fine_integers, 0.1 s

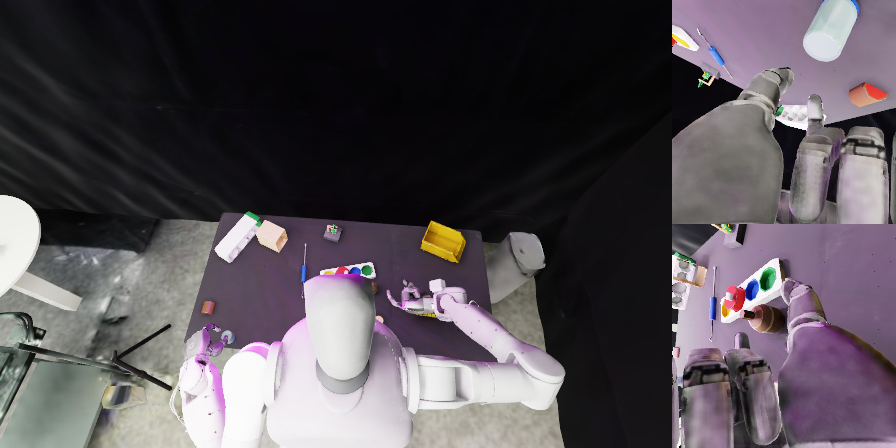R 352 -201 125, 81 52 -26, 54 -84 -2, 61, tips -52 -61 200, -50 -135 201, -25 -78 97, -4 -80 91, 14 -84 82. L 160 433 101, 41 -28 -87, 57 82 0, 27, tips -43 84 193, -42 120 193, -22 83 95, -3 85 90, 15 90 78. Camera -93 -1 1357, 50 3 -87, 4 -100 -1
35194,-20133,12533,-21608,-6105,-16447,6116,-5152,-6061,20028,-4985,-13486,20104,-2543,-7839,9686,-441,-7997,9057,1407,-8448,8175,15987,43261,10052,7845,25129,-2094,2706,-4262,8350,19264,-4190,12014,19316,-2223,8332,9541,-309,8494,8962,1531,8999,7813

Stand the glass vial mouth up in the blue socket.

35199,-20130,12539,-21609,-6106,-16444,6364,-5131,-6123,20029,-4958,-13407,20104,-2543,-7839,9686,-439,-7992,9062,1403,-8456,8169,15984,43249,10052,7880,25134,-2086,3323,-4254,8371,19258,-4187,12004,19314,-2223,8332,9542,-309,8494,8962,1531,8999,7813
